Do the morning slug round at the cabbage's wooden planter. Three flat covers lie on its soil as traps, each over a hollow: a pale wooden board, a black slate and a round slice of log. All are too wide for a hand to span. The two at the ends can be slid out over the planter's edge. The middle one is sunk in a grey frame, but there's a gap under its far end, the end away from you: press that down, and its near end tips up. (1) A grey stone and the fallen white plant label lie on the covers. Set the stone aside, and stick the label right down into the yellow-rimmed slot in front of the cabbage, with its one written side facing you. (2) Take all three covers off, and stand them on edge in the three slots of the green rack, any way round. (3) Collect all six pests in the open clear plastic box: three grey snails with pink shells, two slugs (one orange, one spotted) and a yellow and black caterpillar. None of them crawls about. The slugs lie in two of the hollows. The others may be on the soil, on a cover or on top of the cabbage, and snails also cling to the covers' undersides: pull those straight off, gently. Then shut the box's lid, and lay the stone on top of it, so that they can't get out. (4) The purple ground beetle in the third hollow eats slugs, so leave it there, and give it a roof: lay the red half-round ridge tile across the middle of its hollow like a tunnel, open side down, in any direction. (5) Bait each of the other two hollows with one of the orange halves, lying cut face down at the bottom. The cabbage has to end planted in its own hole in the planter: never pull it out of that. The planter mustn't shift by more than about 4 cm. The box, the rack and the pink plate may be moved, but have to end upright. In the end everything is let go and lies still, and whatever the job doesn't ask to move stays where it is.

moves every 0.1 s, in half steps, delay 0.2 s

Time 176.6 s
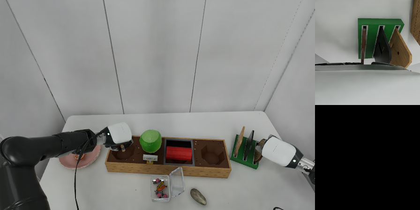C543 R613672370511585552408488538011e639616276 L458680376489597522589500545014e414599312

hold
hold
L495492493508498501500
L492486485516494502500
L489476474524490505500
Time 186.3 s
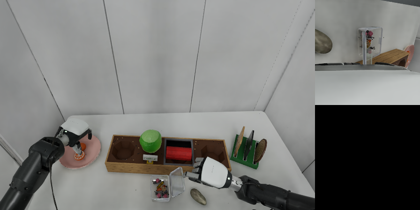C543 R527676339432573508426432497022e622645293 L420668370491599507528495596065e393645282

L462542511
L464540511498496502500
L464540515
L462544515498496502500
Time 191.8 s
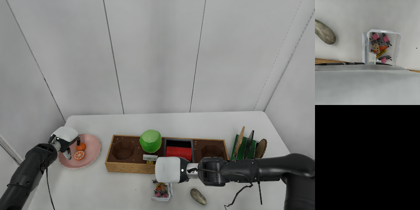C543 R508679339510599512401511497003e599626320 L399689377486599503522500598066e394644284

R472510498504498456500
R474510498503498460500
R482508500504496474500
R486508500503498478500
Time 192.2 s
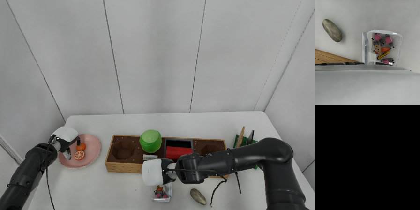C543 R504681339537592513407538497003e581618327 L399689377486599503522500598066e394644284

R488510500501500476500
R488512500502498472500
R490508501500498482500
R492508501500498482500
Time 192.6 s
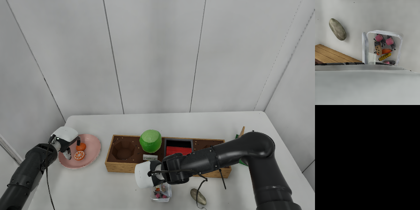C543 R501682339551585514415552497003e569615330 L399689377486599503522500598066e394644284

R492508501501500480500
R494508499502500484500
R498504500501500492500
R500500502
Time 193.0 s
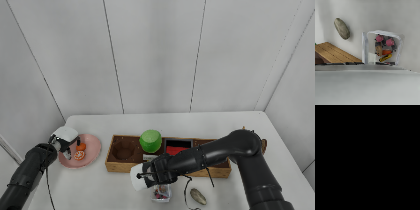C543 R500683338561578514421562497003e560613330 L399689377486599503522500598066e394644284

hold
hold
hold
hold
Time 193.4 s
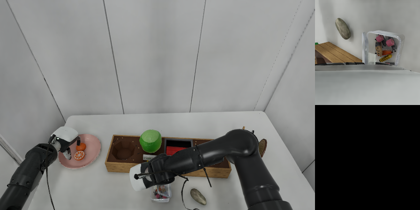C543 R499684338562577514423563497003e558613330 L399689377486599503522500598066e394644284

R502502500500500500522
R502502500500500500522
R500502500500500500514
R500500500500500500505
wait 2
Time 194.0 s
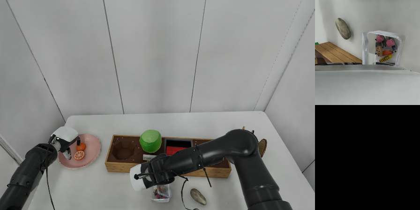C543 R500684338563577514423564497015e558613330 L399689377486599503522500598066e394644284

hold
R486480498
R473462494
R471436494496500516482
R478418497490500527482
R497420504485504534495e573462500
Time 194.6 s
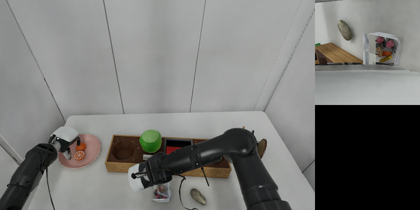C543 R497681337562577512423563496012e558611330 L399689377486599503522500598066e394644284

R507428509485506536500e581474497
R513448508487506537500
R517466506487506537500
R522500501485508536500
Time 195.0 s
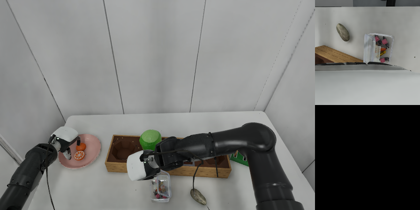C543 R495667337544590503411544493000e568606329 L399689377486599503522500598066e394644284

R528524502485508536500
R534552501485510534500
R536570501488510531500
R531560498489508521500
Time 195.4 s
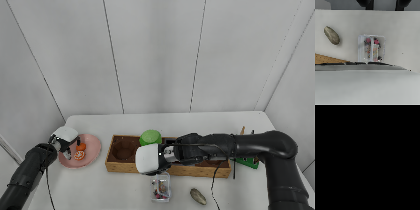C543 R498666338521598494402520493000e583613327 L399689377486599503522500598066e394644284

R525556495492506517500
R523554497494506517500
R506546499494504511500
R490542497
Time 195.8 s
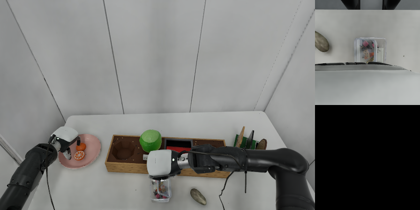C543 R502677338505599489400505497000e594626322 L399689377486599503522500598066e394644284

R474534496
R464528495
R468530498
R474536496
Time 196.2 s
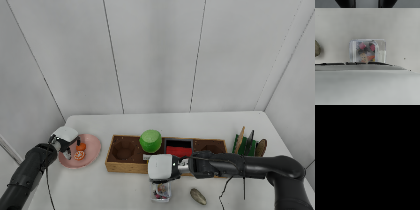C543 R500684338502599487400502498000e594633321 L399689377486599503522500598066e394644284

R484524498
R488522498
R490520501
R492522501
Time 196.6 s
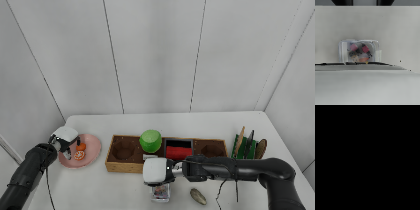C543 R496689337502599487400502498000e589637322 L399689377486599503522500598066e394644284

R494520499
R496518499
R496516499
R498516502
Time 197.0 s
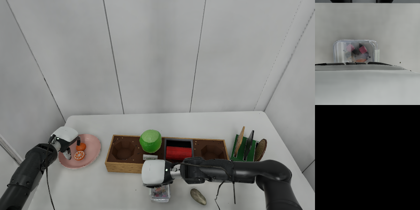C543 R495693337502599487400502498000e588639321 L399689377486599503522500598066e394644284

R498516502
R500512500
R502512498
R504512499
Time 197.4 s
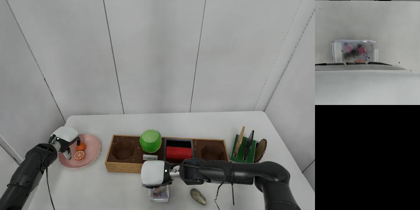C543 R494694338501599487400500498000e587641321 L399689377486599503522500598066e394644284

R504510499
R504510499
R504512499
R504510499
R504510499
R504510499
R504512499
R504510499
R504510499
R504510499
R504490499 L510510499
R504468499 L519522496
R527454496506492501540 L525536495
R547448494513482506540 L525552493
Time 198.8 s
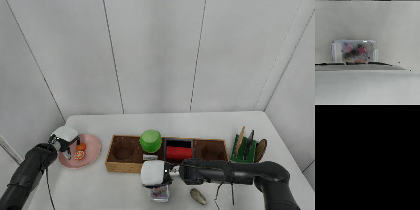C543 R494694337502599486400501498000e588640321 L399689378486599504521499598066e394644284

R567464497519476509540 L519552495
R577488496521474509536 L511546495
R555498495511484506527 L502528498
R560508490510484503512e549466480 L502514498500500502460
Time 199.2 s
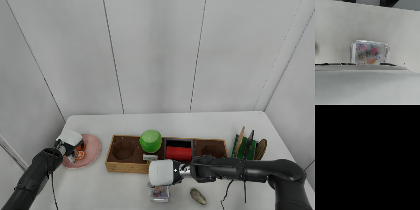C543 R503688336499600496401499485047e597635319 L402696377486599504522499598066e395648283

R564504489515476508500e551458479 L504506501500500502460
R557504494512482504500 L504504501500500500460e495490503
R559502498512484504500 L504502501500500500460e495488503
R565502495517478506500 L500502498498502502460
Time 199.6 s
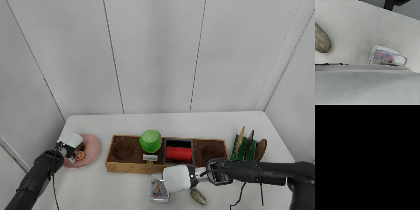C543 R514689334495600504404496471062e607630315 L402698377486599504521499598050e396649283

R553500495509484505500e530462484 L500502498498500500460
R559508496510486503500e526458487
R565504495518478504500 L502502498
R553496499514484504500 L502502498
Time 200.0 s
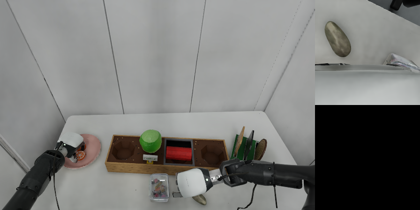C543 R524691332490599511409496458062e614626310 L403698377486599504521499598050e396647284

R558502502512486504500 L504504499
R563502497515478508500e523476483 L502504498
R553502497511486506500e516474488 L502502498
R555506499510488501500
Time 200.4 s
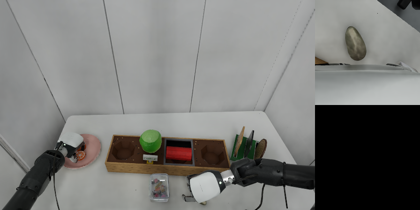C543 R533691331484597520417497445062e618622307 L403698377486599504521499598050e396647284

R550498501513484506500 L502502498
R534496503509490505500 L502486498
R517498506 L502470498
R502496500 L500456500
